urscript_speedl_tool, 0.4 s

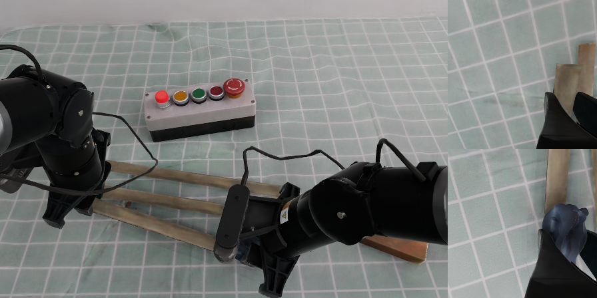R 24 483 194, -41 90 15, 28 -3 96, 32. L -211 460 260, -16 99 2, 27 2 96, 21. Camera 517, -3 80 60, 100 3 0

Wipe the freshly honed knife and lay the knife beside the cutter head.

speedl(in_tool([0.012, -0.002, -0.046, 0.01, -0.01, 0.02]), a=5) # right
rq_move(190) # right
speedl(in_tool([0.000, 0.000, 0.000, 0.00, 0.00, 0.00]), a=5) # left
rq_move(255) # left
